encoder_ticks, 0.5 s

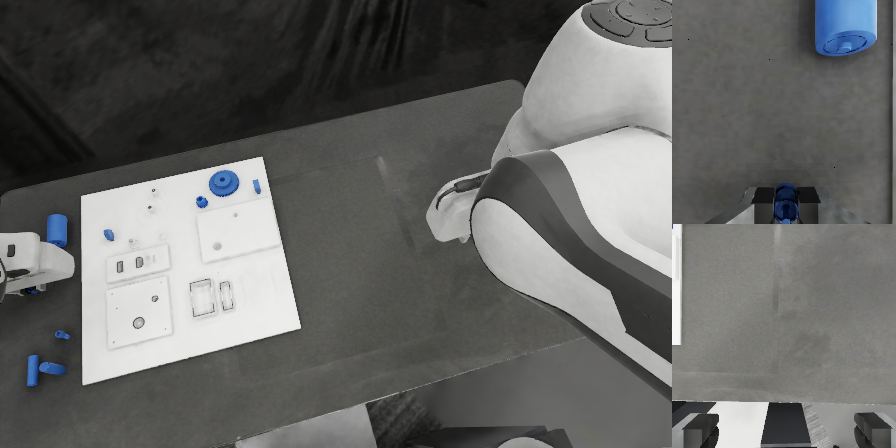R joints 1 -37 -1 -158 -1 119 46, 325 -249 316, -4 -1 -100, -1 -100 1, 78. L joints 25 39 -3 -113 3 152 67, 557 474 33, -1 0 -100, -4 -100 0, 12. Camera 167 8 790, 41 -12 -90, -30 -95 -1
2056,1623,2042,247,2039,3400,2572,78,2328,2496,2019,761,2085,3778,2813,12

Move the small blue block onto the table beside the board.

2056,1623,2042,247,2039,3400,2572,78,2325,2523,2025,792,2082,3776,2824,7
